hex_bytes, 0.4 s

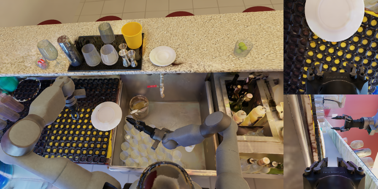R -218 1064 451, -87 -21 45, 24 -97 1, 25. L -510 985 458, -17 98 -4, 25 0 -97, 70. Camera 1088, -10 86 50, 99 12 0

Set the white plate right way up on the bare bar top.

85772D8397E18EF761BD580180380180080080054D
